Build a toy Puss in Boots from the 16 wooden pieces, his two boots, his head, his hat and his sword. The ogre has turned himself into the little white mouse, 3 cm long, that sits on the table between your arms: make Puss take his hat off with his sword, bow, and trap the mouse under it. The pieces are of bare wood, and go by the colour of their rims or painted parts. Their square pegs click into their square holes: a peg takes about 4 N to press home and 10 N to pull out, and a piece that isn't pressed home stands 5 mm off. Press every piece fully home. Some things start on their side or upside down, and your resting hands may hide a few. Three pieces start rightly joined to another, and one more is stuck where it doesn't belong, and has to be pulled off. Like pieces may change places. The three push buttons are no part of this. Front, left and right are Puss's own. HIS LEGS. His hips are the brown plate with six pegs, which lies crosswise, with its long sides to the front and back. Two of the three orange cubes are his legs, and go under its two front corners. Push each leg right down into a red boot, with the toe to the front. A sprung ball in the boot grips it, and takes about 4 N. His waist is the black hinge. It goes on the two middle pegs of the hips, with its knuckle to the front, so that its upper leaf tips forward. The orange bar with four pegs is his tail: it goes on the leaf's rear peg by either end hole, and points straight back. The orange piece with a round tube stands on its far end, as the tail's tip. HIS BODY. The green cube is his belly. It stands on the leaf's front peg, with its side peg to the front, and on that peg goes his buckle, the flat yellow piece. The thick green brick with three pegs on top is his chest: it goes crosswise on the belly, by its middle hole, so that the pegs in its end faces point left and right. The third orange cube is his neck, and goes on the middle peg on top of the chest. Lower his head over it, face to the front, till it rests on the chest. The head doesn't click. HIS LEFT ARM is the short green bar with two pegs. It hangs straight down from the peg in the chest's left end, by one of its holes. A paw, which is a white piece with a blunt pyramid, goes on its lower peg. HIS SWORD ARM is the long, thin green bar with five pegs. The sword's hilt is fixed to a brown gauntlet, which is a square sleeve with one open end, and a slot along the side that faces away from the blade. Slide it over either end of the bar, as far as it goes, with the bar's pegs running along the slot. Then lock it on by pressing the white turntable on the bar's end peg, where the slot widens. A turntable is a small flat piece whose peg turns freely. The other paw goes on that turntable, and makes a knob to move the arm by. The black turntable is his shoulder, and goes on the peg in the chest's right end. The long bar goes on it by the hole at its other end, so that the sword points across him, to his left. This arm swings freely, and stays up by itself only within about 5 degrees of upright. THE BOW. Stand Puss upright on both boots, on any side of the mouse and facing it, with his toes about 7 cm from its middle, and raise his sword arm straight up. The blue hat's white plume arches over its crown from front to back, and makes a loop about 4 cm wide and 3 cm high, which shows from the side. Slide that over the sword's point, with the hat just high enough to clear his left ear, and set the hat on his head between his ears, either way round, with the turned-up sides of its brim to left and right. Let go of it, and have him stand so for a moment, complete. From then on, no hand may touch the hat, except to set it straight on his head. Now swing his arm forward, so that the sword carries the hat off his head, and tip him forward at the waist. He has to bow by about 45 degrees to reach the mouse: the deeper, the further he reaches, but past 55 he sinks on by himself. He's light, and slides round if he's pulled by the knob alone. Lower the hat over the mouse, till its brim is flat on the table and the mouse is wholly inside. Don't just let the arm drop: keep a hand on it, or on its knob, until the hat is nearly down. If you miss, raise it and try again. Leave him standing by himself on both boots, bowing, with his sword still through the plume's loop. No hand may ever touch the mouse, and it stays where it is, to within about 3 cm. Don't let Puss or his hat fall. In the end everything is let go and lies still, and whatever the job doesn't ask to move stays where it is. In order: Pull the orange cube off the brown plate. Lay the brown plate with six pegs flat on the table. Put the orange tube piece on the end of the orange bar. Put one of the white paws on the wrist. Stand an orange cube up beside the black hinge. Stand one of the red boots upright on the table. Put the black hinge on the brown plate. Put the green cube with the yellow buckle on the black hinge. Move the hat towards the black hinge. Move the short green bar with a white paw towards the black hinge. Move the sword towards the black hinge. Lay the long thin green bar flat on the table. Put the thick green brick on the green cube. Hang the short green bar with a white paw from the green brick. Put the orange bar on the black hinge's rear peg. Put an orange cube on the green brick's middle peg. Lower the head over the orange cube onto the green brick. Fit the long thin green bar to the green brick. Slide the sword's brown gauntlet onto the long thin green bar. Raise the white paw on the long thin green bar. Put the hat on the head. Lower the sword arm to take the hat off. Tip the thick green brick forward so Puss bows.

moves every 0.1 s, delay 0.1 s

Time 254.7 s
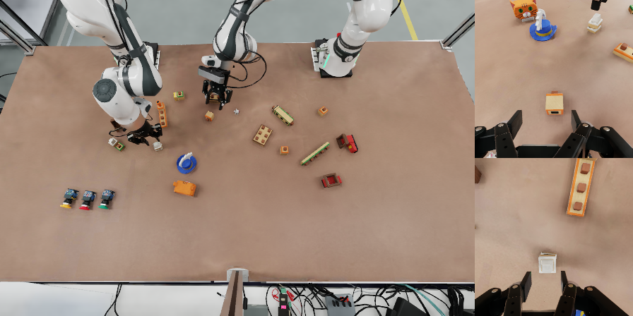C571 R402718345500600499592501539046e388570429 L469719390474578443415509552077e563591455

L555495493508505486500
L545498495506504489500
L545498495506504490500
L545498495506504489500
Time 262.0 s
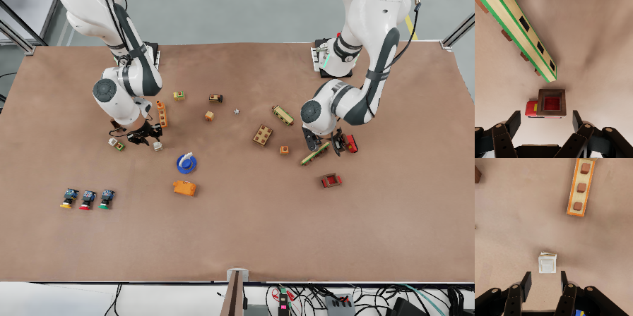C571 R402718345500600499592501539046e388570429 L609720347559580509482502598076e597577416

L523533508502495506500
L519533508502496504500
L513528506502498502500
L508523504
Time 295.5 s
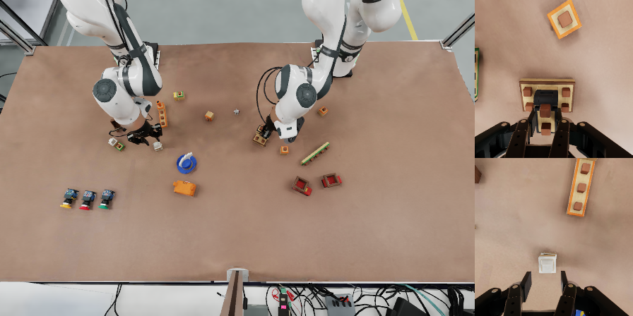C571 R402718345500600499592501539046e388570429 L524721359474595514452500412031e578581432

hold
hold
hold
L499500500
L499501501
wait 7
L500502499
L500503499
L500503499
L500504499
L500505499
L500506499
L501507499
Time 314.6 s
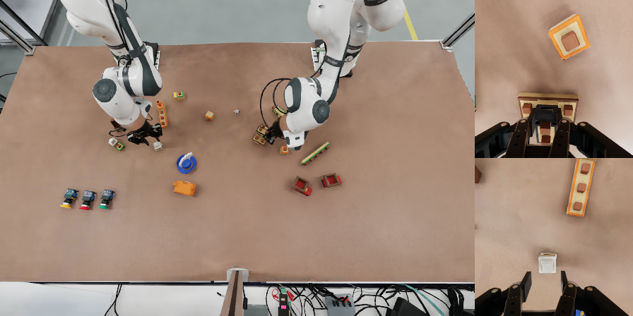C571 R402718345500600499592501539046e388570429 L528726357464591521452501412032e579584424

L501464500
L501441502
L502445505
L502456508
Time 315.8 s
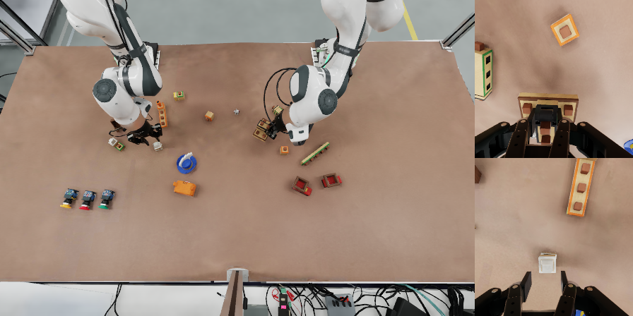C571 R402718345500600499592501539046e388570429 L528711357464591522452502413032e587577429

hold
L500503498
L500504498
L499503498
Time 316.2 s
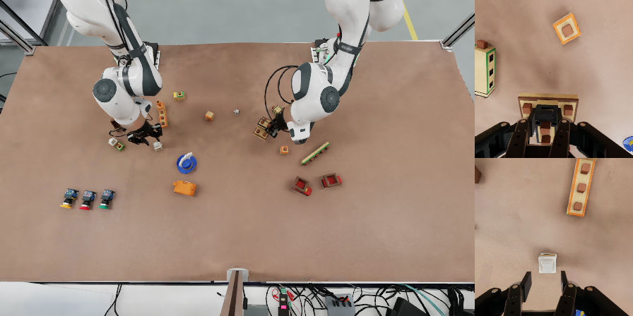C571 R402718345500600499592501539046e388570429 L529710358464591522452502412032e588576429

L499503498
L499503498
L499502498
L500502498
L500502498
L508489493500492499490
L516476489499484498490
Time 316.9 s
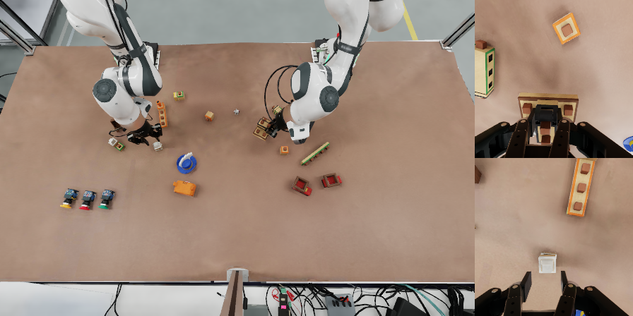C571 R402718345500600499592501539046e388570429 L529711357464591521453502412032e589575429

L527470485500479497490
L532467488500478499490
L527472496501483501490
L525479499501484502490
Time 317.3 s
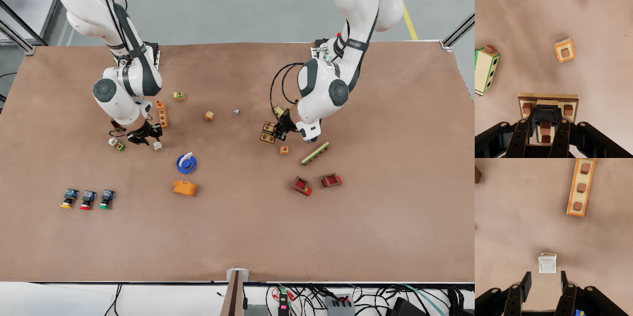C571 R402718345500600499592501539046e388570429 L536704350465593512473502404032e593572431

L522485500501486502490
L521489499501487501490
L517490499501489501490
L514492500501490501490
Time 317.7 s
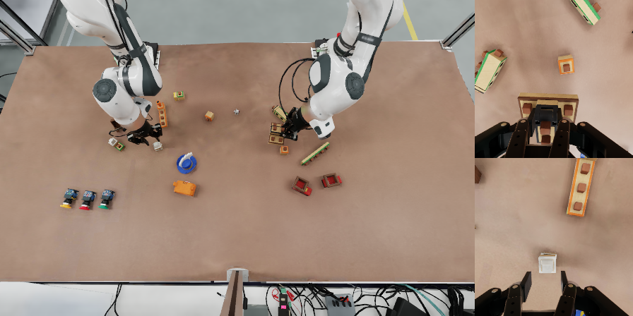C571 R402718345500600499592501539046e388570429 L543702348464593507487502401032e599570432

L511494500500490502490
L510496501500491502490
L509497502500491502490
L507496502501492503490
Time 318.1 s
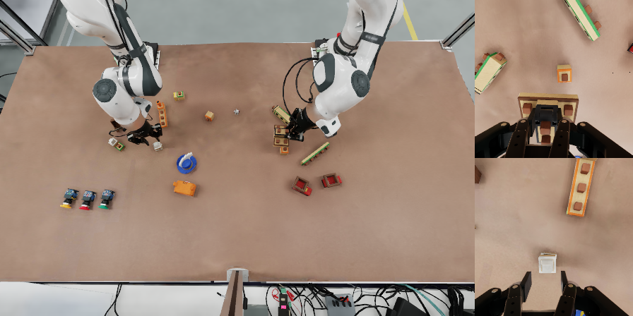C571 R402718345500600499592501539046e388570429 L547703346464593503496502400032e601569432

L506496501501491504490
L504494501501493504490
L501493502500495504490
L498492502500496505490
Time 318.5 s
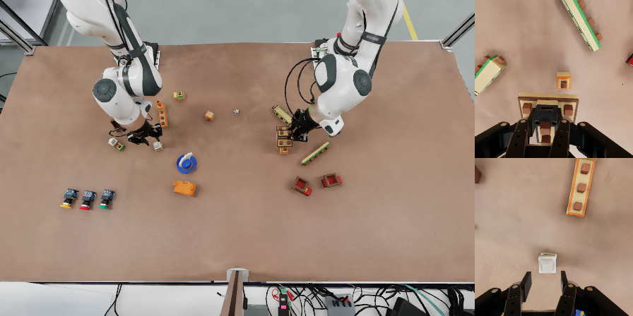C571 R402718345500600499592501539046e388570429 L549704346465594501501502400032e601569432

L497492503500497505490
L496492504501497505490
L496492504501498505490
L497493503500499504490
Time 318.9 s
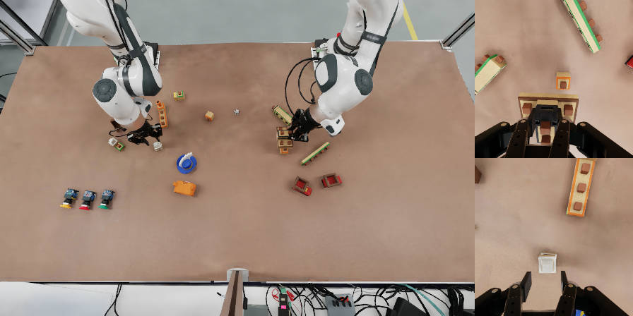C571 R402718345500600499592501539046e388570429 L549703346464593501503502400032e602569433

L498494503
L499497502
hold
hold
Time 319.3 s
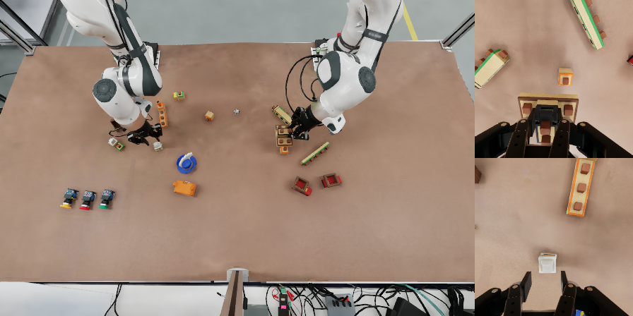C571 R402718345500600499592501539046e388570429 L548702347461592501504503400032e604568433

L501502498
L501502498
L500501498
L500502498
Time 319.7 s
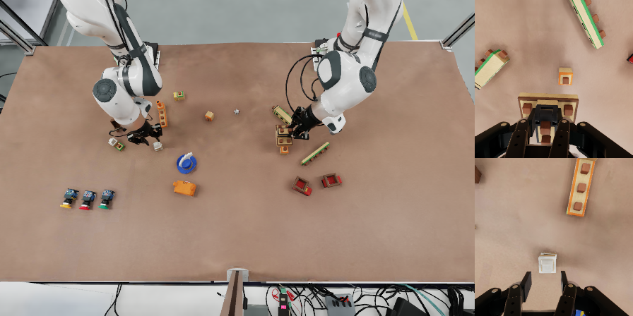C571 R402718345500600499592501539046e388570429 L548702347461592501503502400032e604568433

L500502498
L500502498
L500502498
L500502498
L501511499
L502519499500500501490
L503526499
L504528499500501500490
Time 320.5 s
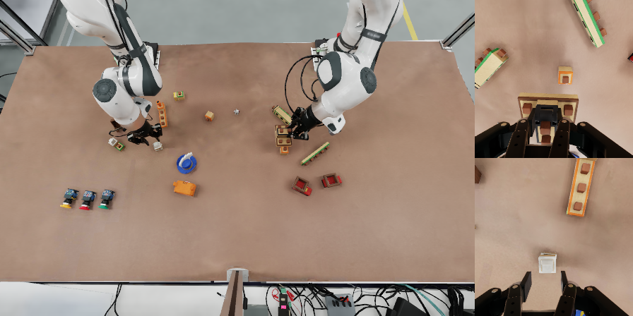C571 R402718345500600499592501539046e388570429 L548704347458591500503502400032e602569433

L504525498
L503521497
L501516496
L500513495
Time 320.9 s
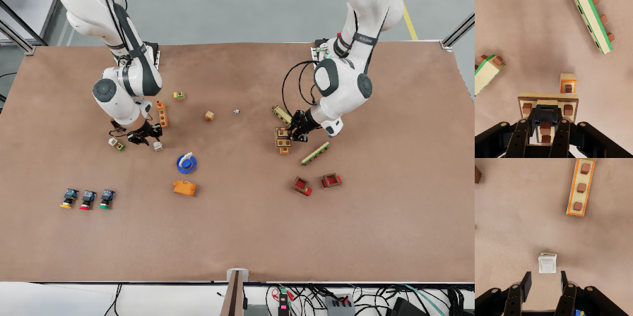C571 R402718345500600499592501539046e388570429 L549710348459591501502502400032e598570431

L499512494
L499511494
L499511494
L499510494
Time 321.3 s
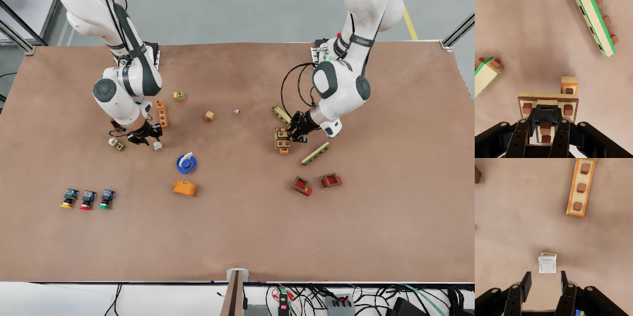C571 R402718345500600499592501539046e388570429 L549712348459591500502502400032e596571430

L498509494
L498507493
L498506494
L499505494
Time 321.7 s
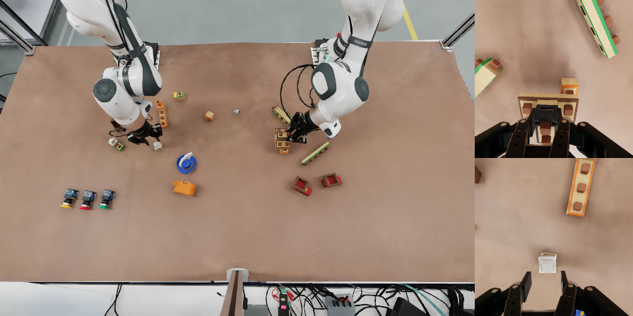C571 R402718345500600499592501539046e388570429 L549713348459591500502502400032e595572430

L499505494
L499504494
L499504495
L499503497
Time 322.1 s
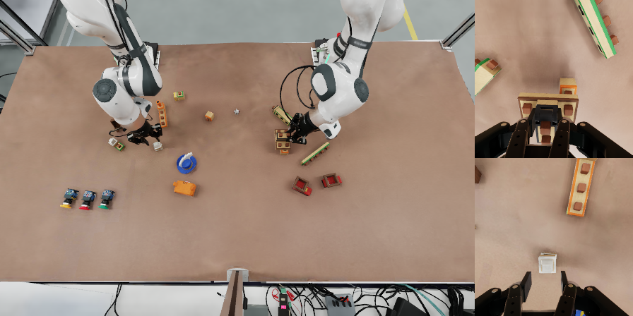C571 R402718345500600499592501539046e388570429 L549714347459591500503501400032e595573429

L499502499
hold
hold
L499499502
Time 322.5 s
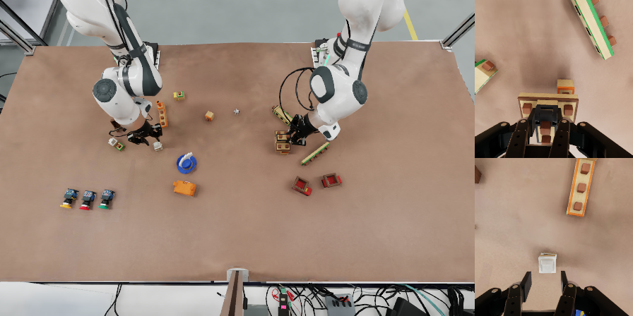C571 R402718345500600499592501539046e388570429 L549715346460592500502501400032e594573428

L500498502
L500498501
hold
hold
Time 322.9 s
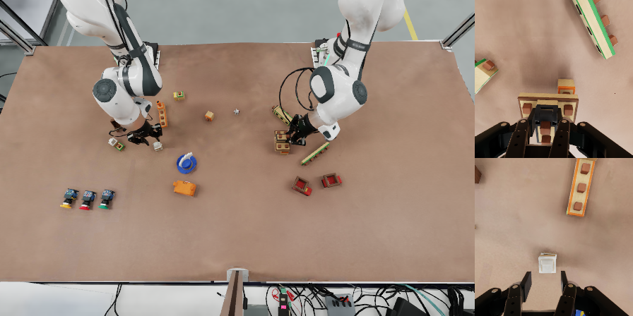C571 R402718345500600499592501539046e388570429 L549715347459591501502502400032e594573428

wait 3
L500501501
L500503500500500501490
L500504500
L501505500
L501505500
L500505501
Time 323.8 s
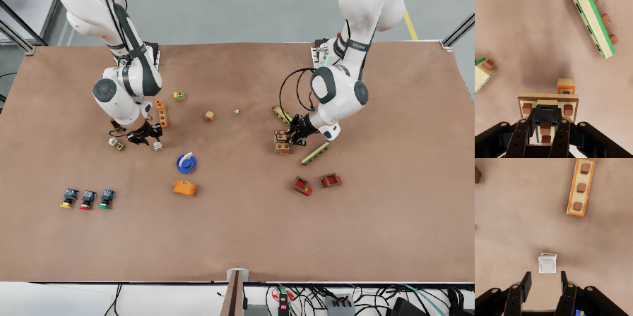C571 R402718345500600499592501539046e388570429 L549715346458591501502502400032e594573428

L500505501
L500505501
L500505501
L501504500
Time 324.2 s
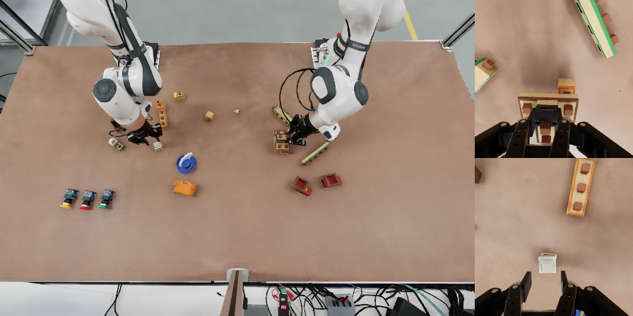C571 R402718345500600499592501539046e388570429 L549715347458591501502502400032e593573428

L501503499
hold
L500499498
L500499498
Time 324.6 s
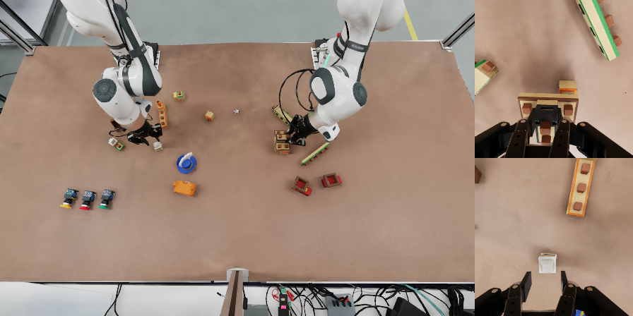C571 R402718345500600499592501539046e388570429 L549716347458591501502502400032e593574428

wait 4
L500501500
hold
L500502500
L500503500
L500504500
L500504500
L500504499
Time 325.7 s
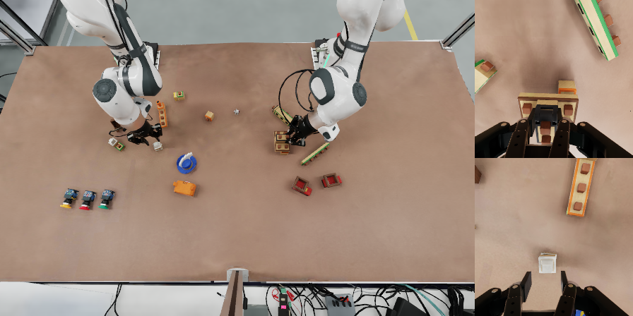C571 R402718345500600499592501539046e388570429 L549717347459591501503502400032e592574427

L500504499
L500503499
hold
hold
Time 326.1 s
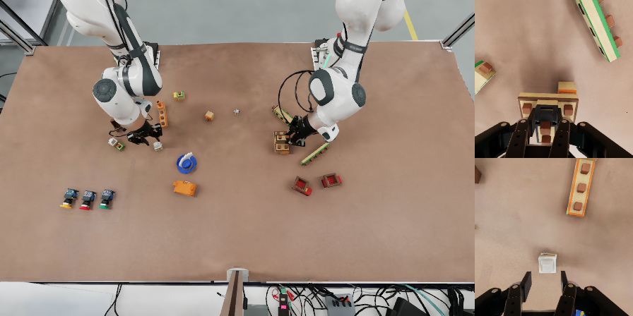C571 R402718345500600499592501539046e388570429 L549718347459591501503502400032e592575427

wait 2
L500502500
L500504500
L500506501
L501509502
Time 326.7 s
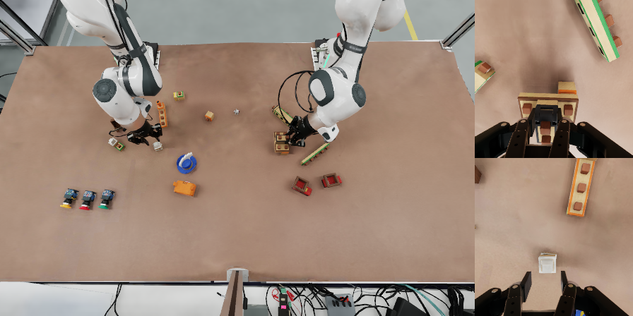C571 R402718345500600499592501539046e388570429 L549718346458591500503502400032e592575427

L502511504
L503513505
L503512505
L503510505
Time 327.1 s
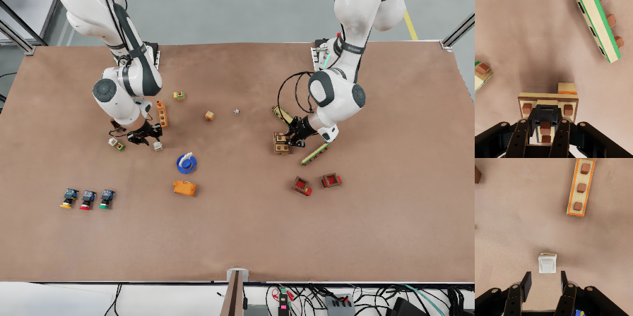C571 R402718345500600499592501539046e388570429 L548719347457590500503501400032e591575426

L503509505
L503509505
L503509505
L503509505
L502505503
L501500501
L501496500
L501492500
L501492500
L501492500
L502494501
L502495501
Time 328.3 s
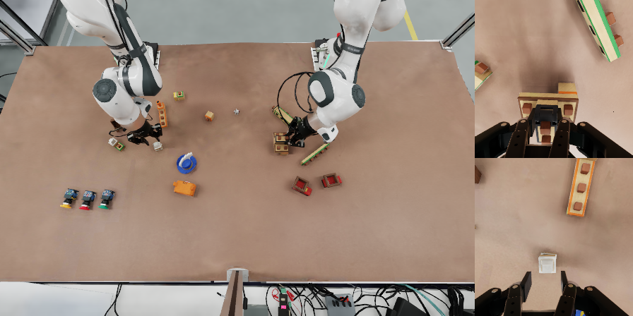C571 R402718345500600499592501539046e388570429 L548719346457590500502501400032e591575426

L502495501
L502495502
L502495502
L502495502
L501495501
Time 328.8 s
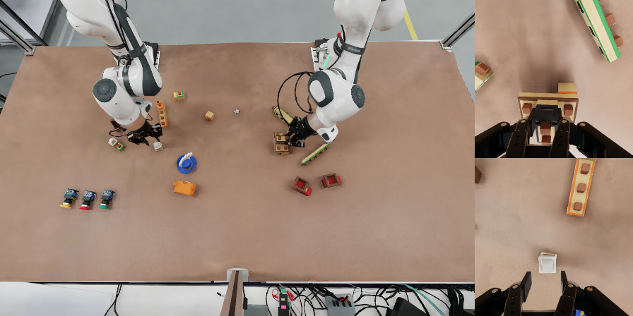C571 R402718345500600499592501539046e388570429 L549719346459591500502502400032e591575426

L500495501
L499495502
L498496503
L498496503
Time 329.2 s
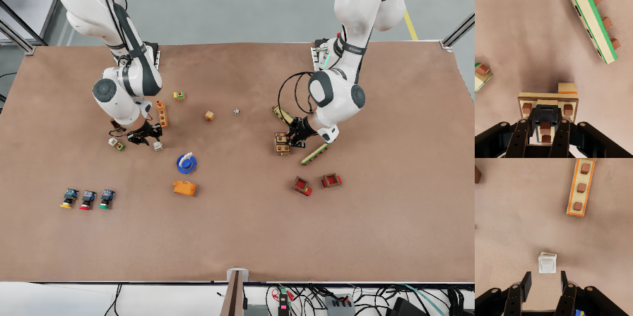C571 R402718345500600499592501539046e388570429 L549718346459591500503502400032e591575426

L499497503
L500498503
L501499503
L502500504
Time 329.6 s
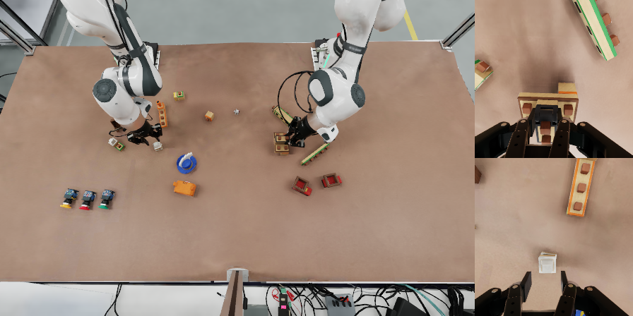C571 R402718345500600499592501539046e388570429 L548717346459591500503501400032e591575427

L502501504
L502501503
hold
hold
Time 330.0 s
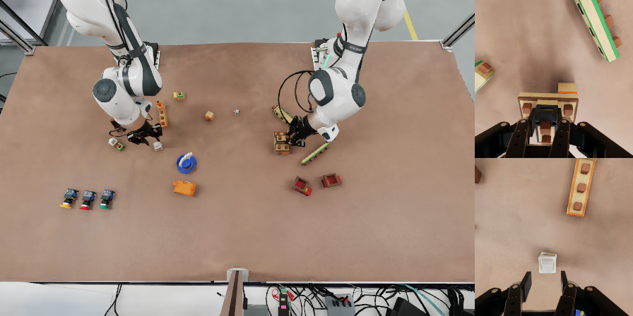C571 R402718345500600499592501539046e388570429 L549718347459591501503502400032e592574427

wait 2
L508486507499508499490
L517473514499515498490
L525467522499519498490
L528465528499518500490
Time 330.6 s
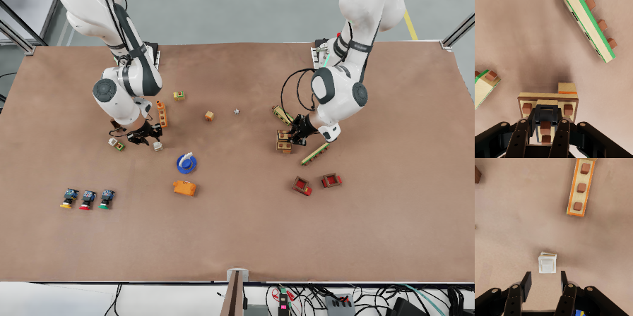C571 R402718345500600499592501539046e388570429 L553714349463593505490501401032e597572429

L525471529500515501490
L526477532500515501490
L527481533500516501490
L525484529499515500490
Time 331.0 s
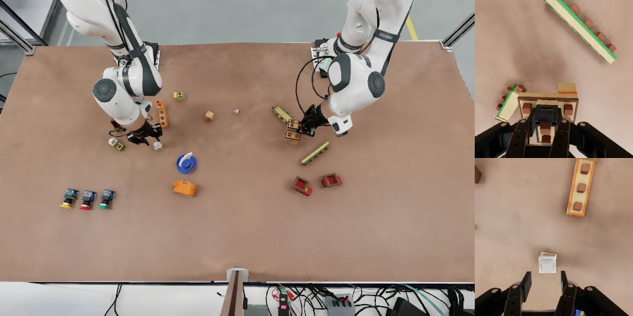C571 R402718345500600499592501539046e388570429 L563707358466593512472502404032e612566434

L526484528499515501490
L528484528499516502490
L527484525500515502490
L530484524500515503490
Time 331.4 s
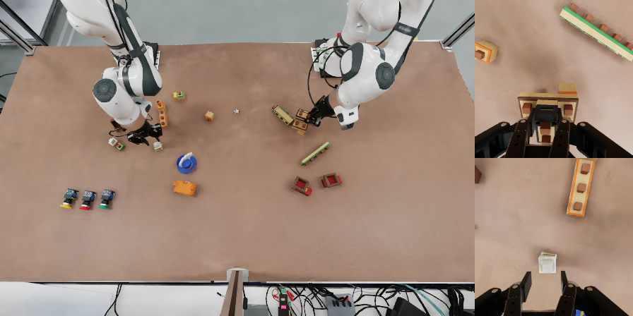C571 R402718345500600499592501539046e388570429 L572705368471594519455504411032e625564438

L532484524499516503490
L530486521499515503490
L528488520499515504490
L525490517499514504490
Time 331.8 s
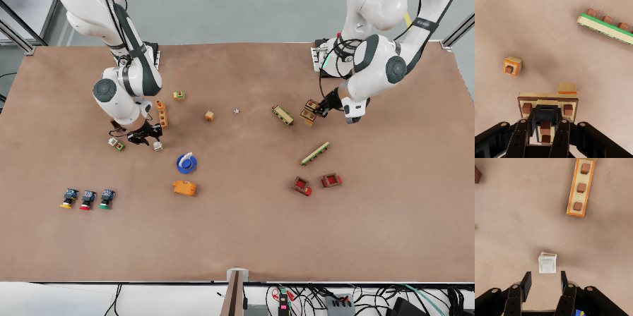C571 R402718345500600499592501539046e388570429 L582702377474593525441505419032e637564443

L522491513499513503490
L519492510499511503490
L512493503498507502490
L510496500498507502490
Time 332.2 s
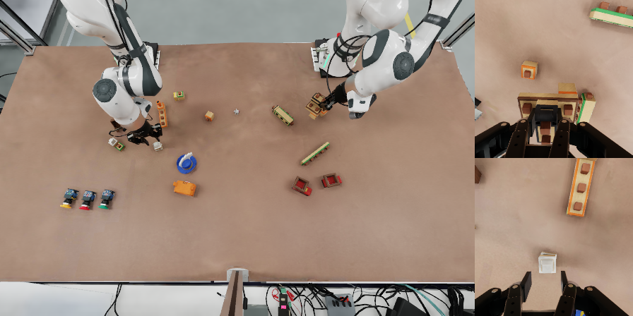C571 R402718345500600499592501539046e388570429 L588701383475592529432505427032e643564447

L510498499498507502490
L510499498499507501490
L511499498499507501490
L511499497499506501490
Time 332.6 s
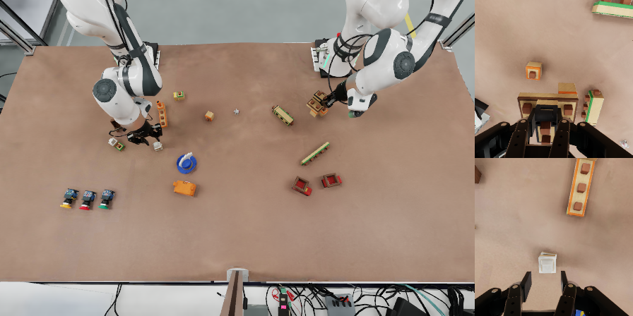C571 R402718345500600499592501539046e388570429 L589702385477592531426504432032e644565448

L511500496499506501490
L511500496499506502490
L510499495499504501490
L508498493
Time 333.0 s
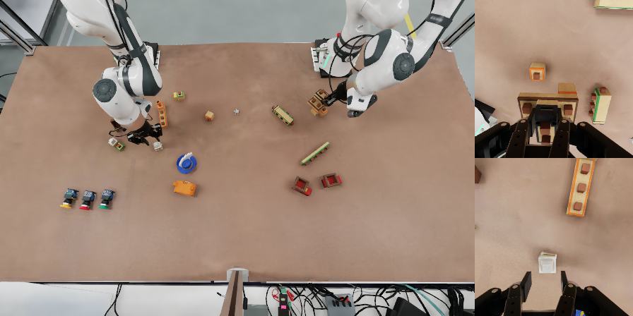C571 R402718345500600499592501539046e388570429 L591703387478592533422504437032e645565448

L506497491
L505497490
L505497490
L504497490
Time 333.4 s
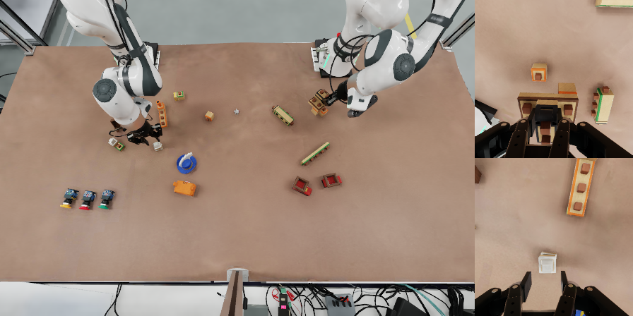C571 R402718345500600499592501539046e388570429 L592703387478592533422504438032e645565448

L503497491
L501497493
L499498496
hold
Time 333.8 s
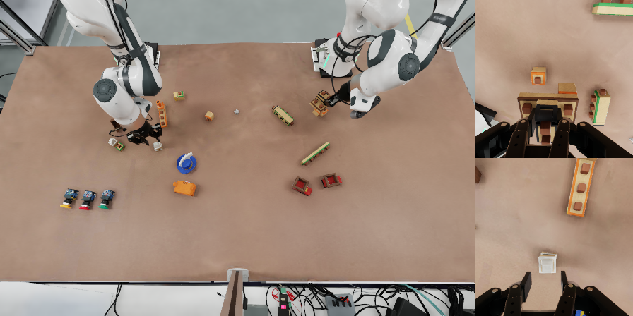C571 R402718345500600499592501539046e388570429 L593702385477592532422502437032e645565449

hold
hold
L501502501
L501502500
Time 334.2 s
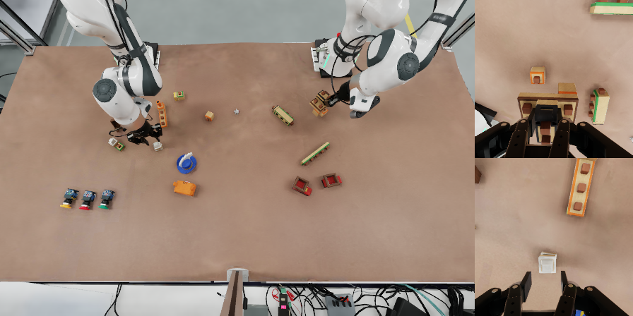C571 R402718345500600499592501539046e388570429 L593702385478592532422503438032e644564449

L501502500
L501502500
L501502500
hold
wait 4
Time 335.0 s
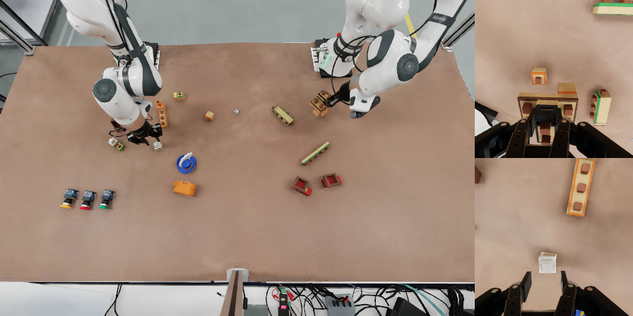C571 R402718345500600499592501539046e388570429 L593703385478592532422503438032e644564448

L498499499
L498499499
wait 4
L498510500
L498518500
L498524500
L498526500
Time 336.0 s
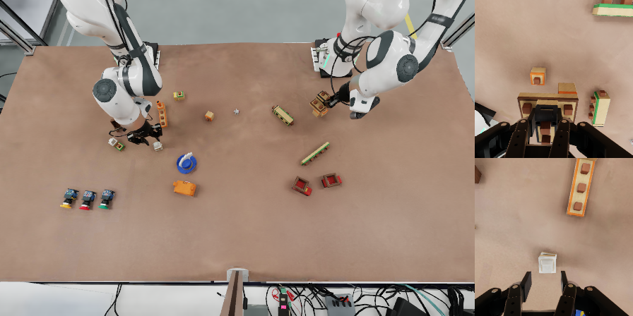C571 R402718345500600499592501539046e388570429 L593704385477592532423503436032e641564447

L499523501
L500520501
L501517501
L500514500
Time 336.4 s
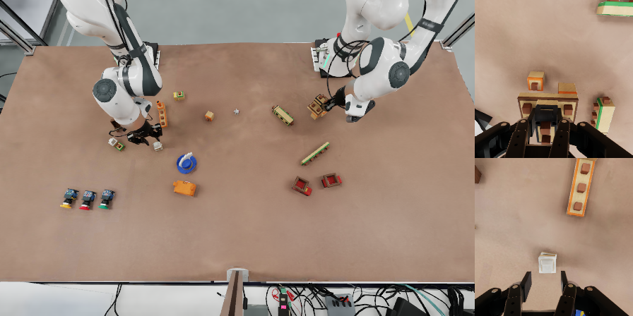C571 R402718345500600499592501539046e388570429 L592710385479592533423505437032e635564442

L500513500
L500511500
L501511500
L501509500
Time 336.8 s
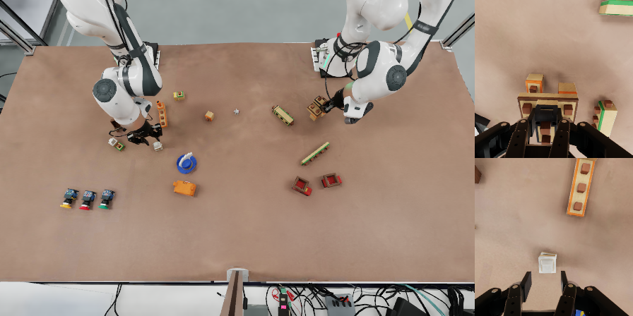C571 R402718345500600499592501539046e388570429 L592713385479592533423505437032e632564440

L501508500
L500506500
L500505499
L500504499
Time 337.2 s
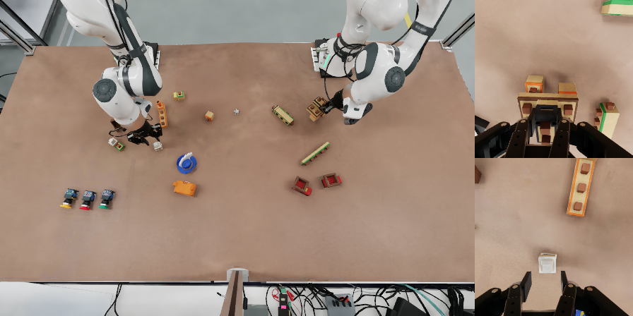C571 R402718345500600499592501539046e388570429 L592714385479592533423505437032e630564439

L500504499
L500503500
L500502501
L500501501
